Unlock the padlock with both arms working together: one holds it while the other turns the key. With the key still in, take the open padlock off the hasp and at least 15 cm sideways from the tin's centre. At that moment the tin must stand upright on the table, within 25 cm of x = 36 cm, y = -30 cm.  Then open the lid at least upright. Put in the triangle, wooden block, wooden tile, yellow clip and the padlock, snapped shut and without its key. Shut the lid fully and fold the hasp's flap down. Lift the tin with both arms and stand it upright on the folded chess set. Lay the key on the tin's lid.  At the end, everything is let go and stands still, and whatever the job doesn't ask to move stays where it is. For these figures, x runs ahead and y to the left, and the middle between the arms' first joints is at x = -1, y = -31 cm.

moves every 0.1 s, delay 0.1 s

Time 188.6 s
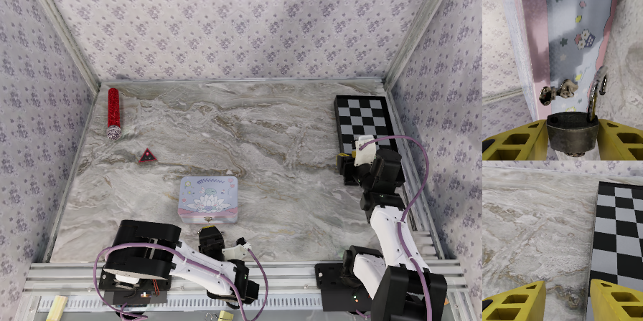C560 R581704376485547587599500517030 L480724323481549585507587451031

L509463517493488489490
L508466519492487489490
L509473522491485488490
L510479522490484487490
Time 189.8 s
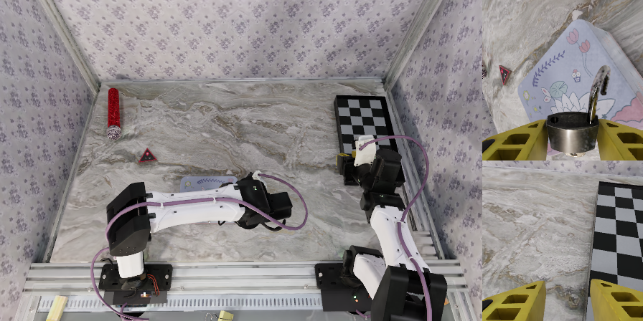C560 R581704376485547587599500517030 L491706343473579555567557452031

L521505521490482482490
L522505521490481481490
L522506521490481481490
L522506522490480481490
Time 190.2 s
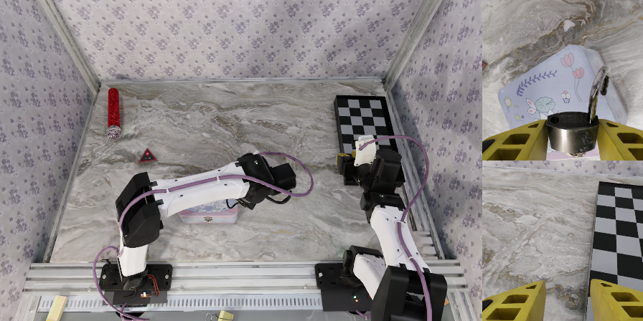C560 R581704376485547587599500517030 L495707349477587543582541460031

L523506522490480481490
L524506522490480480490
L524508522490480480490
L524508523490480480490
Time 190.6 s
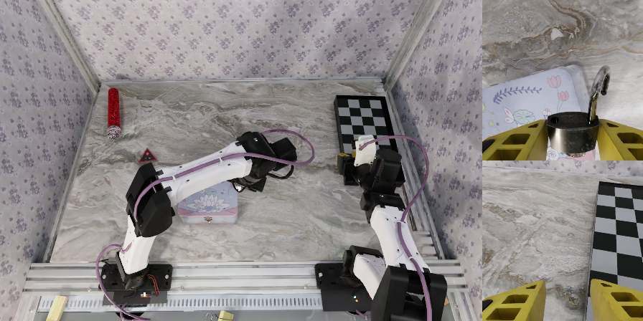C560 R581704376485547587599500517030 L500708356484594530594524475031

R486503496501497497500 L524509521491482481490
R471505493503493495500 L523509519491484482490
R462508490504492492500 L522509517492486483490
R465512489504494491500 L523508519493486484490
